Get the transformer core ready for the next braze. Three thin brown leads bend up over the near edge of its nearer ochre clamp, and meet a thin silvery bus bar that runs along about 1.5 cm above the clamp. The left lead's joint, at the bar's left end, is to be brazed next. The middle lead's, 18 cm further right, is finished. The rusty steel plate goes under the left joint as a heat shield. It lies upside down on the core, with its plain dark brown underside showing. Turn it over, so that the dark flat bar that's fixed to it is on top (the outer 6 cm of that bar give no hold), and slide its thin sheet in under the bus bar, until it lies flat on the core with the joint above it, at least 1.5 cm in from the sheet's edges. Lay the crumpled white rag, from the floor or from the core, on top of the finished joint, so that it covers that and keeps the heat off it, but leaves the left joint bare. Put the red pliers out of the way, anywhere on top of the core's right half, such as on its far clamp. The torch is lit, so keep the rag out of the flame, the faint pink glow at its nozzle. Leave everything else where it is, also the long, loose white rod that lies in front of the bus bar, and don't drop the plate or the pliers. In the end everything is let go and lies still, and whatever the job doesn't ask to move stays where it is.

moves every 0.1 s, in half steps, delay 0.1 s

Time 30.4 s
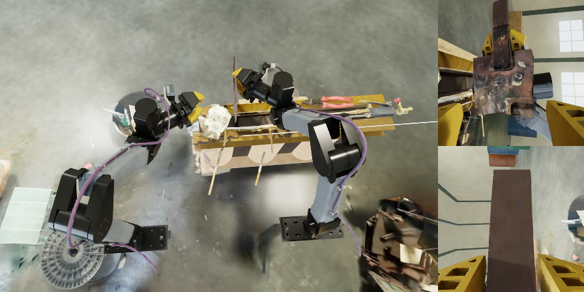C571 R512680375420510558511599498039 L486672345580516558516401506067

R480458485509498524490 L519498513507496485500
R483454488511500525490 L517498512509496486500
R484452491512500523490 L518498510508496488500
R486454491512500521490 L514498509508496490500
R490456492511500516490 L508496507507496492500
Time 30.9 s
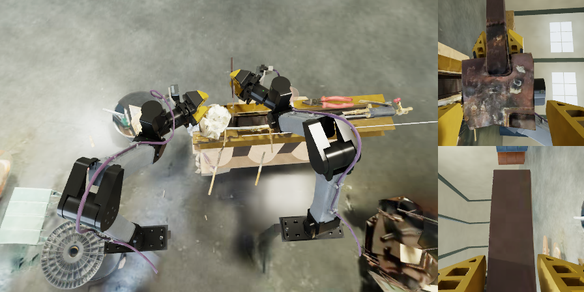C571 R510679373418503557502600498039 L490673347581510558509401505067

R492460491510502514490 L504494506506496494500
R494462492509502511490 L503496505506496496500
R494464494510502509490
R494462494510502509490
R496464494510502509490
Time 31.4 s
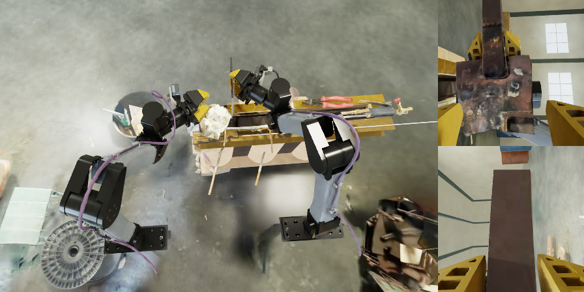C571 R509678373418500557499600498039 L490672347581507559506400503067

R497470497508500507490
R501474498507500504490
R502480501
R502486501
R502488501 L501504498
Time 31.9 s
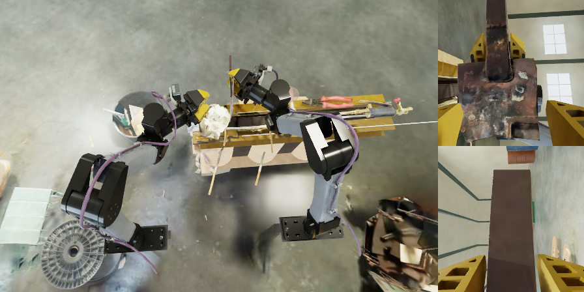C571 R508676372418496557496600501039 L491672347580505560506400502067

R502490501 L501504498
R502490501
R502490501
R502490501
R502490501
R502490501
R502492501
R502492501
R500492500
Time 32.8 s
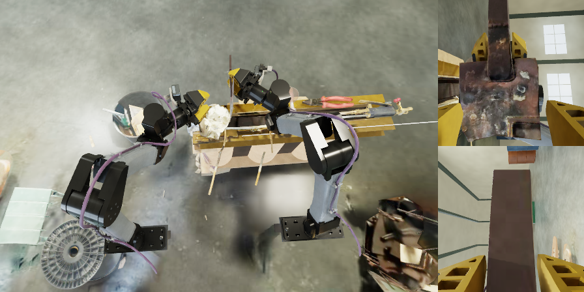C571 R508675372418496557496600502039 L491672347580506560506400502067

R500494500
hold
hold
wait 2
L524504518499502497500
L547506536499504496500
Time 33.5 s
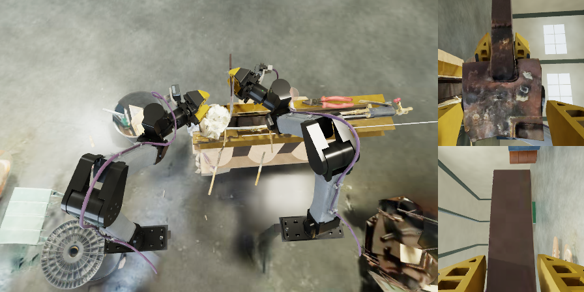C571 R509674372418495557495600502039 L491673347580506559506400502067

L551502542
L553484549506502494500
L545470548509498492500
L545470550509498492500
L535478541507498492500
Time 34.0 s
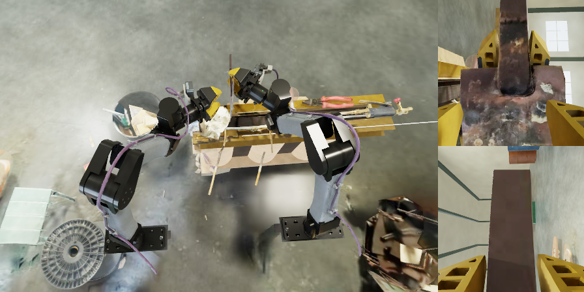C571 R508674372418495557496600502039 L500677353582507556505400505067

L529480535506498494500
L521480532506498496500
L520474530508498494500
L518474527508498496500
L515480524506498496500
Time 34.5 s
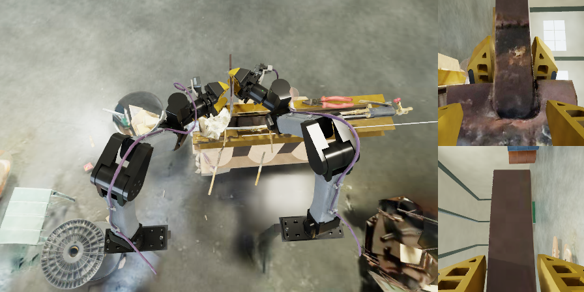C571 R508674372418495557496600502039 L506678358583505556503400504067

L515482524505498497500
L515482524
L517482525
L513484519
L508488515
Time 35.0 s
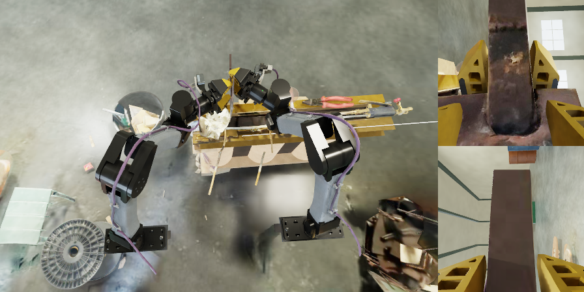C571 R509674372418495557496600502039 L510677360583503556502400502067

L504490514
L504490512
L504490512
L503492509
L503494505
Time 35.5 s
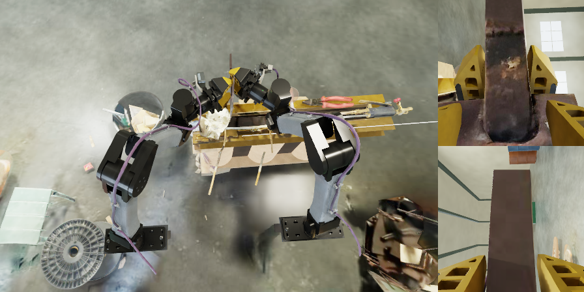C571 R509674372418495558495600502039 L510676362582502557502400501067

hold
hold
L501500498500500500460
L501500498500500500460
L501500498500500500460
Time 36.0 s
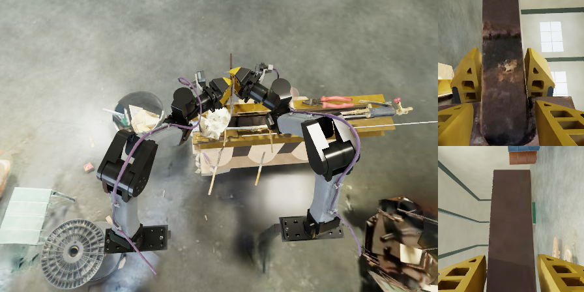C571 R509674373418495558495600502039 L510675362582502557502400501045

L501500498500500500460
L500500500500500500460
L500500500500500500460
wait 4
R498502499500500500529
R498502499500500500529
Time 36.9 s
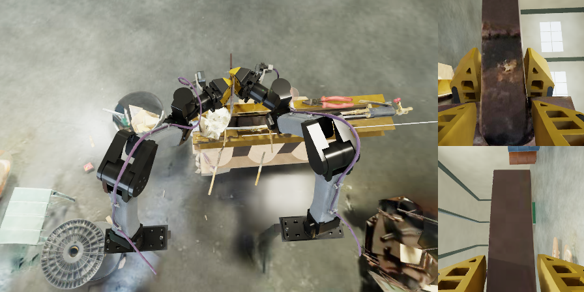C571 R509674373418495558496600502040 L510675362582502557502400501042

R500502500500500500526
R501508498 L498484499505500497490
R499508497 L498482499506500496490
R501508498 L498482499505500497490
R501508498 L498484499505500497490
R524508478498500499507 L498484499505500497490
R547508461498500499507 L498484499505500497490
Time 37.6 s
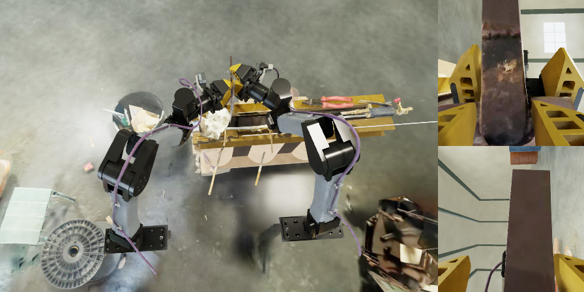C571 R509673373419494558495600503067 L510678362582505557503400504042

R553510452 L498484499505500497490
R543510459502494488500 L498484499505500497490
R528512467506488477500 L498484499
R511522466507478465505 L473490498504500512490
R503538465505474453505 L448498498503500528490
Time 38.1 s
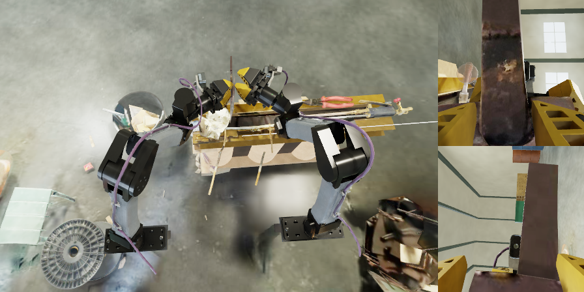C571 R515669366417494555499600509074 L510678362582505557503400504042

R499552466502472448505 L427504493503500543490
R495554471503472446500 L408500493500500551490
R495550471505472447500 L404496490501500555490
R496548467505472447500 L411504482500504557490
R495550463505470447505 L419516478498508558490
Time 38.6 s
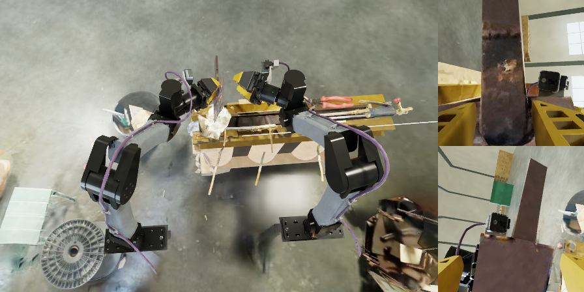C571 R514670362411512543524595522080 L496679364576524560526404505042

R494552460503470446505 L419518478495508559490
R489552456503468446505 L415510483496508558490
R488554452501468446500 L411498483498506558490
R481554448502468444500 L408492485500504559490
R482556446502470444500 L407490482500504559490
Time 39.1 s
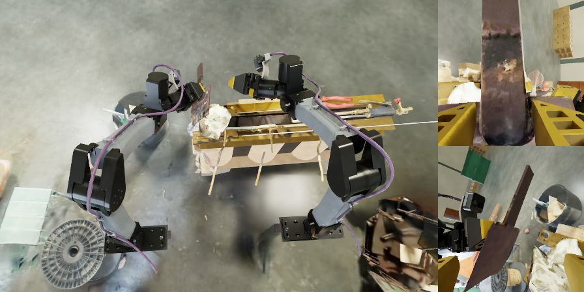C571 R512671360412534532545581538086 L481686362565550557557418508042

R485562449500472441500 L406494480500504559490
R489568450498474441500 L404498479498504558490
R488574454497474440500 L402498477495504559490
R486584453495474439500 L402494478495504559490
R485596455493474437500 L402492478495504559490
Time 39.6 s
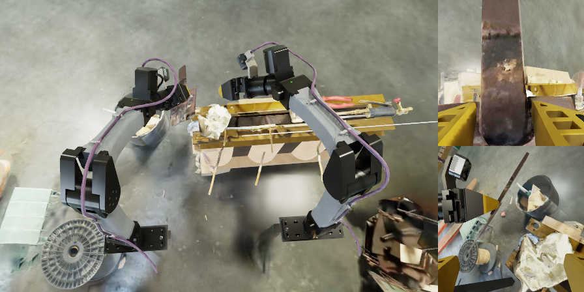C571 R505668354420553526557559557086 L465689362544569557581441509042

R488602454492474434500 L401492476495504559490
R488596454492474434505 L399494475495504559490
R490590455494476435505 L397494475493504559490
R492588455494476435500 L396490477493502559490
R494588454495476433500 L396488478495502559490
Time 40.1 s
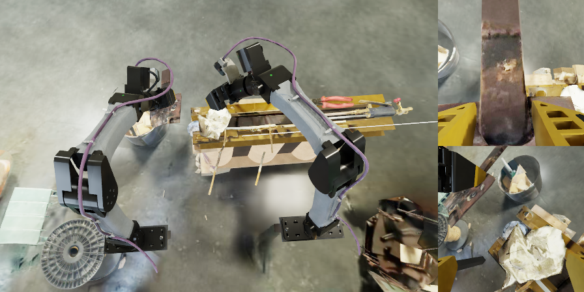C571 R497672350435573522562534571090 L449692361520581555595471508042

R497588457494478435500 L400488478493502559490
R503586459493480439500 L409488476493502554490
R511584461491484444500 L420488476493500548490
R514580463491484444500 L440486476491500533490
R514578465491484444500 L457486476493500523490
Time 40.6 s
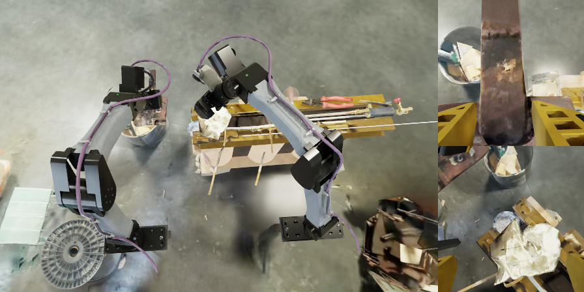C571 R490675346452585522558512581090 L436693361497583556600498508042

R512576464492484447500 L470486475491500514490
R518576466487488456500 L476486475492500510490
R524576466486490458500 L478488476491500510490
R524570472486492458500 L478488476491500508490
R519568473488492458500 L480486477493498508490
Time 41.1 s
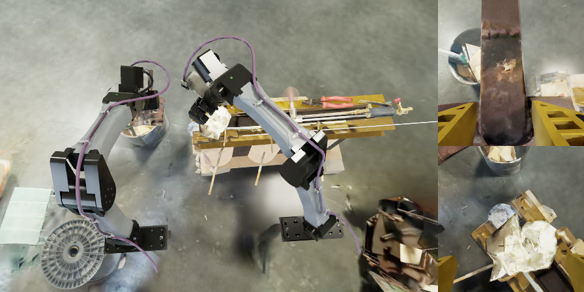C571 R487677344463590523553500585090 L434693361494583555600503507042

R513570466489490456500 L487484483496498505490
R516572463487490456500 L495484490
R523570468485492462500 L499492496
R532570473483496467500
R538568474483498469500 L502504501
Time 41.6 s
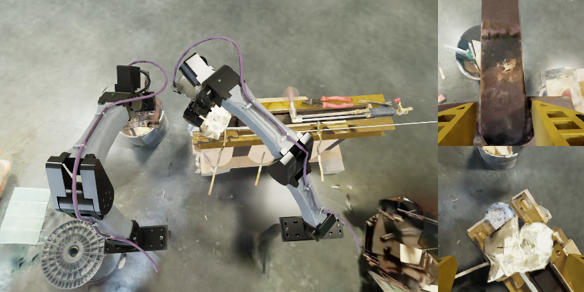C571 R484677343471592526548490587090 L431691358490584553599507507042

R535566478482500473500 L501504503
R535566478482500473500 L501502503
R533564477481498475500 L501502503
R528558480482498477500 L501502503
R523544482487500483500 L501502503
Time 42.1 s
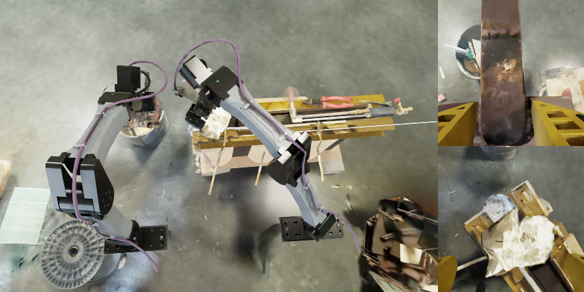C571 R485680342476594524547489588090 L431691358490584553599507507042

R517522487491500489500 L501502503
R509504492 L501502503
R506500496
L501502503
R497496501 L501502503
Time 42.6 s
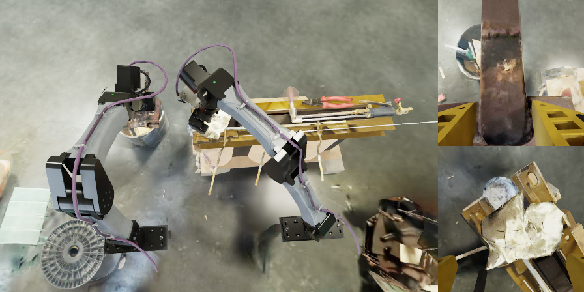C571 R489686340484597518546491588090 L431691358490584553599507507042

R497496501
R497496501 L501504503
R497496503 L501504503
R497496501 L501504503
R497496501
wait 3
R497526497501498503500
R496554494499496502500
R497574491499494504500
R487558496505492510500
R479528506511492516500
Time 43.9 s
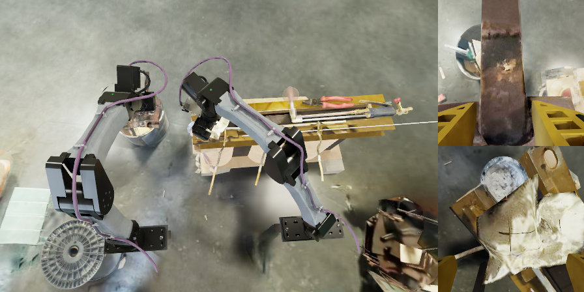C571 R491701337490599512544494589090 L431691358490584553599507507042

R473506510517494520500
R473480512517496520500
R476480509513498519500
R479486508510498516500
R485492501508498513500
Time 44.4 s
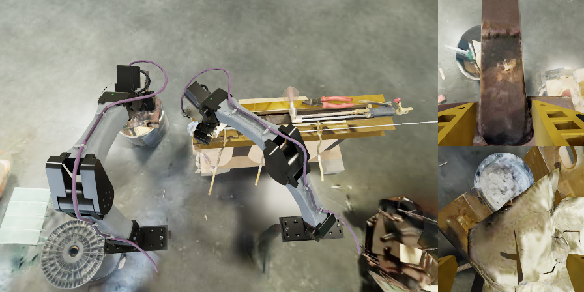C571 R490710338487598515543492590090 L431690358490584553599507507042

R487496500507498511500
R488496498505498510500
R488500498503498509500
R489504496504498508500
R491510495502498507500
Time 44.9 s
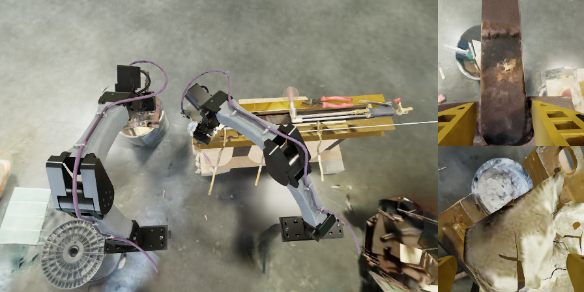C571 R490711339485597517543491590090 L431691358490584553599507507042

R494514492500498506500
R497514489
R498512487
R499510485
R501510484
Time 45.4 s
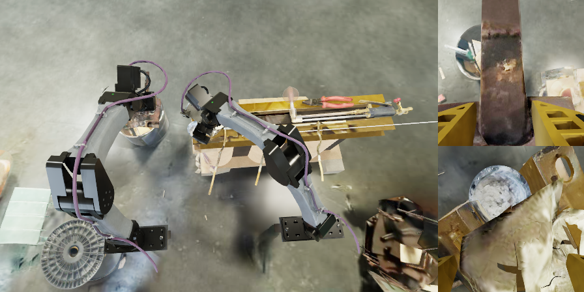C571 R488712340483597519544490589090 L431691358490584553599507507042

R501510484
R501510484
R501510484
R501508484
R501508484494498500500
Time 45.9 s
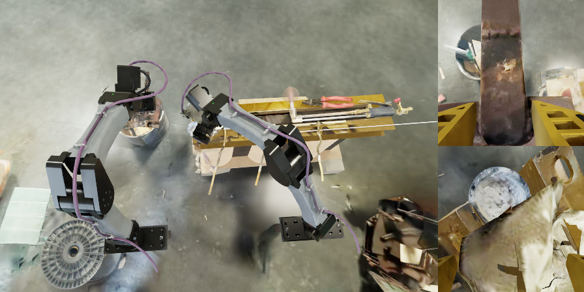C571 R488712340482596520543489589090 L431691358490584553599507507042

R501508485494498498500
R501508485494498498500
R500506487
R500506487
R499506489
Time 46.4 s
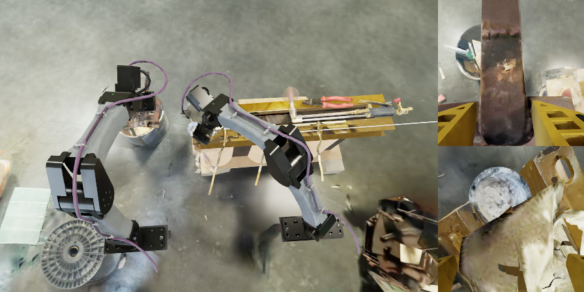C571 R488712340481596521543489589090 L431691358490584553599507507042

R499506489
R501506490
R502506492
R502506492
R502504494
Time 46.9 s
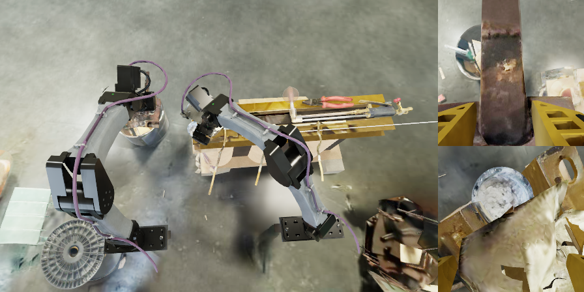C571 R488713339481596520543490590091 L431691358490584553599507507042

R502504494
R502504494
R504504495
R503504497
R503504497
R503504497
R503504497
R503504499
R503504499
R503504499
R503504499
R503504499
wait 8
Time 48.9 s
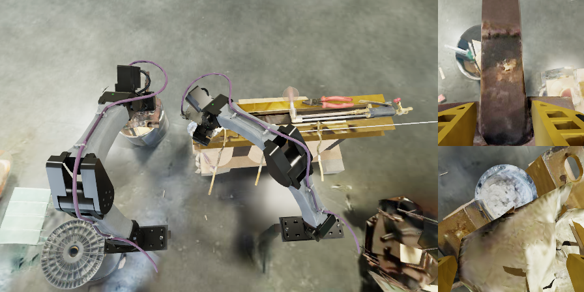C571 R488713339481596518542491590091 L431691358490584553599507507042

hold
hold
hold
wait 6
R501502503500500500460
R501502503500500500460
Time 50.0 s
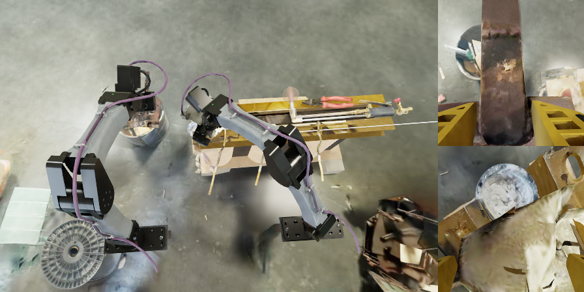C571 R488713338481597518542491590091 L431691358490584553599507507042

R501504496497500501460
R514522496498502493460
R520538498497502489460
R522542497496502488466
R522542497496502488466
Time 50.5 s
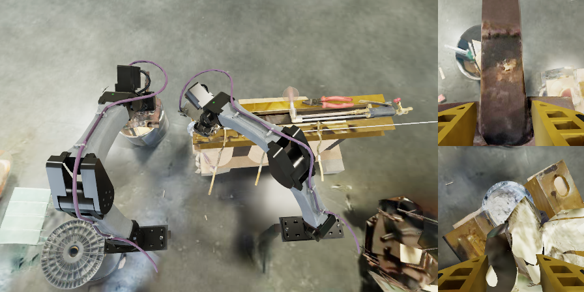C571 R485708339476595520542492590035 L431691358490584553599507507042

R522542497496502488466
R522542497496502488490
R522542497496502488490
R522542497496502486490
R522542497496502486490
R522542497496502486490
R522542497496502486490
R522542497496502486490
R522542497496502486490
R522542497496502486490
R522542497496502486490
R522542497496502486490
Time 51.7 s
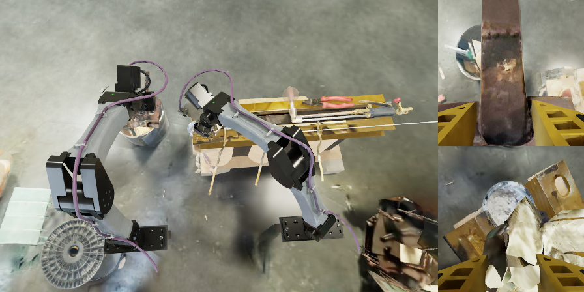C571 R485708339475595520542492590035 L431691358490584553599507507042

R522542497496502486490
R522542497496502486490
R522542497496502486490
R522542497496502486490
R522542497496502486490
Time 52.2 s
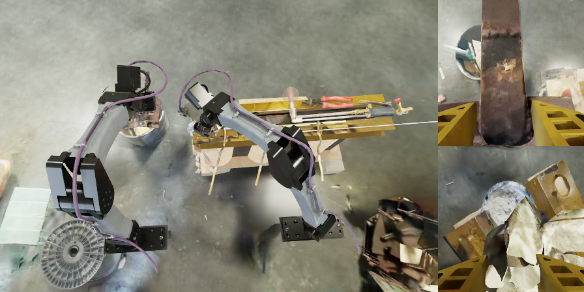C571 R485708339475595520542492590035 L431691358490584553599507507042

R522542497496502486490
R522542497496502486490
R522542497496502486490
R522542497496502486490
R522542497496502486490
R522512497496504486490
R522482497496506486490
R522464497498508487490
R526436498497508489490
R528408499501510492490
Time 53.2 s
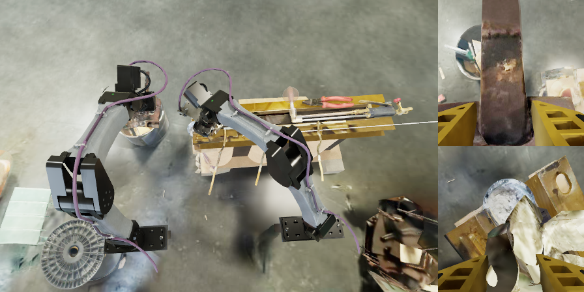C571 R486707339478596517543494590035 L431691358490584553599507507042

R524404504504510495490
R528400518511516499490
R532394536519524506490
R551396550524538510490
R566394562530548512490
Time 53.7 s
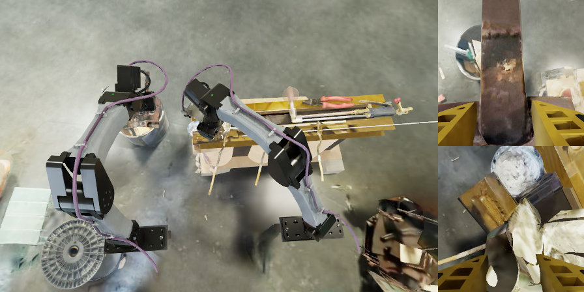C571 R493702332490599506548499588035 L431691358490584553599507507042

R557394565534542513490
R559392570537540514490 L529504501
R559396572539540515490 L559508505
R562402569540540513490 L576512506
R567404579544542514490 L588514508
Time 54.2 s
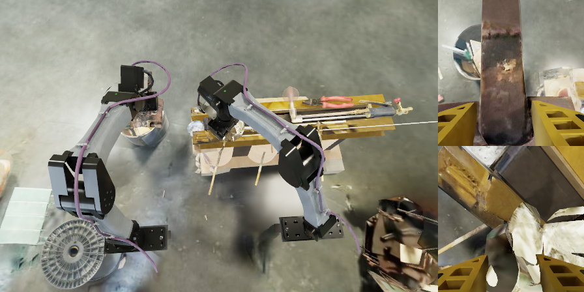C571 R504701332494600504565501576035 L434691359491584553600506507042

R572404582544544512490 L582514506
R572408582545544511490 L565512507501492504490
R571408584546544509490 L563512506501490504490
R573410581546544509490 L566512505500490506490
R569412579546542509490 L565514502498490506490
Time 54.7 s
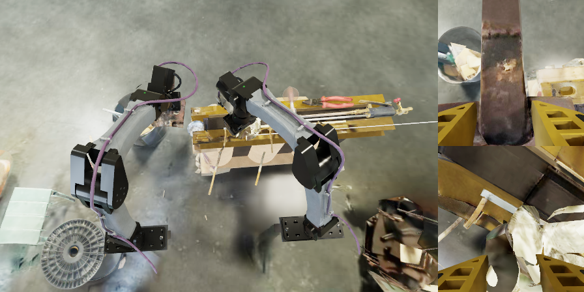C571 R519699334499600505582499557035 L455694361495584554600504503042

R574412581546544507490 L568518499498490506490
R578410582548544507490 L564522496496490507490
R573410581549540505490 L552524494495488509490
R577410580547542505490 L546526494495490509490
R573412579547540503490 L538526493495490509490
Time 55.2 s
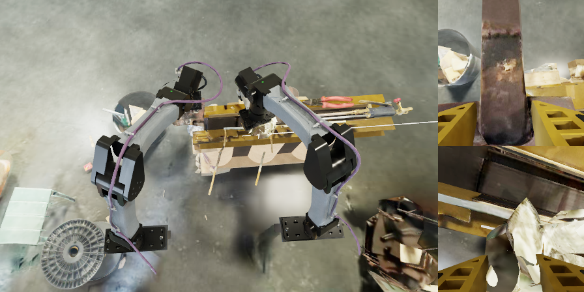C571 R532699337502600506593496536035 L473697363496584555600503503042

R571416574546538502490 L530526493497490510490
R557416569546530500490 L517520493497490510490
R537416567546520502490 L511518491496490511490
R523416564546512502490 L509516492496492511490
R517416563546508502490 L506516494498492512490
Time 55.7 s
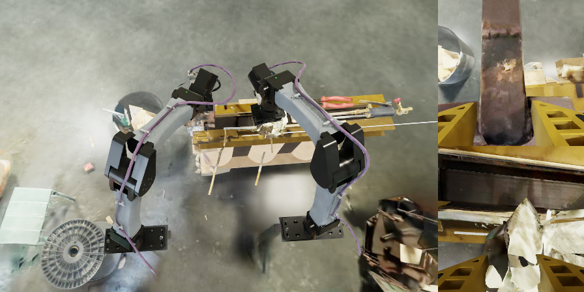C571 R541698339505600506598494521035 L481700364495584554600503504042

R518418561546508502490 L505518491496492511490
R518418561546506502490 L501518490496494511490
R517418563546506502490 L501516490496494511490
R516422560542506501490 L499514489496494511490
R511438550534504500490 L501514492498494512490
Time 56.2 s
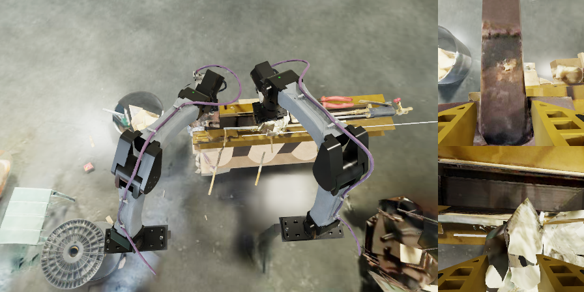C571 R542695341505599512598493518035 L485702364495584554600503505042

R503458537525502502490 L497512491498494512490
R496474526516500501490 L490512491496494511490
R494482517510500503490 L486510491496494511490
R495488509 L484508491498494512490
R496492505 L484508491498494512490
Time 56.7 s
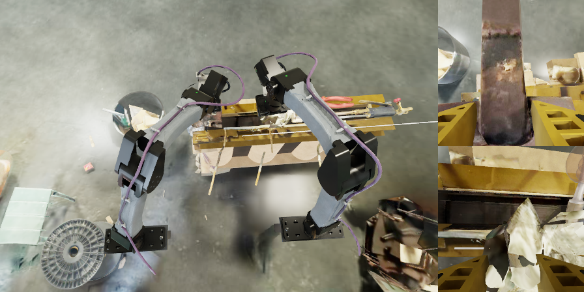C571 R543689347505597524598491516035 L487703364495584554600503505042

R498496499 L484510491496494511490
L487510489497496510490
L490508492498496508490
L494504494
L497502497
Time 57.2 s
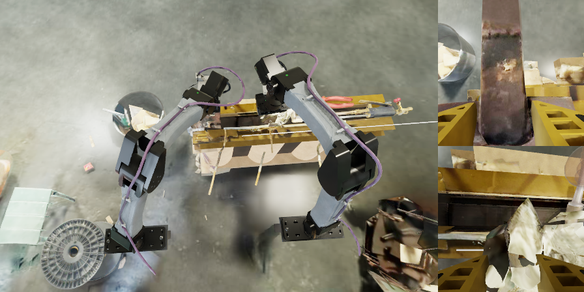C571 R543688347505597525598491516035 L486703363490584553599507507042

hold
hold
hold
hold
hold
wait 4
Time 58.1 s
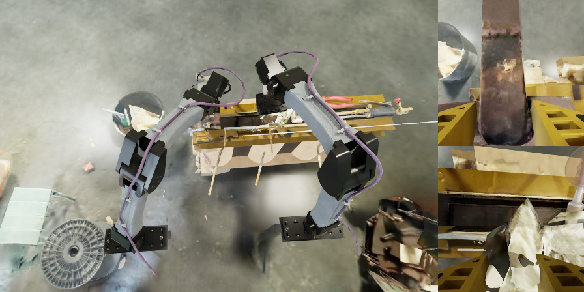C571 R543688347504597525598492516035 L485704363489584553599508508042

hold
hold
hold
hold
hold
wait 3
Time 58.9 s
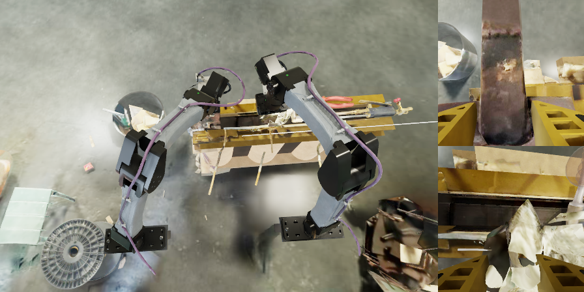C571 R543688347504597525598492516035 L485704363489584553599508508042

hold
hold
hold
hold
hold
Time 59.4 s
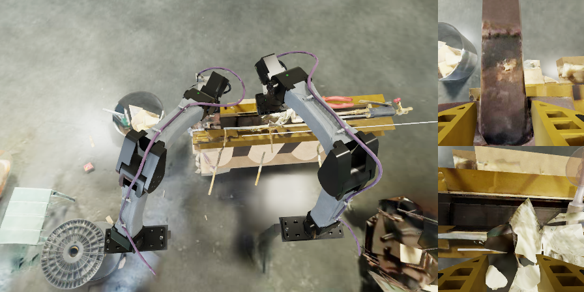C571 R543688347504597525598492516035 L485704363489584553599508508042

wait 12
R498528499 L501518490
R497550501 L502534480499502502490
R499554497 L502536480
R496562499 L502542473
R492560504 L506534477501502503490
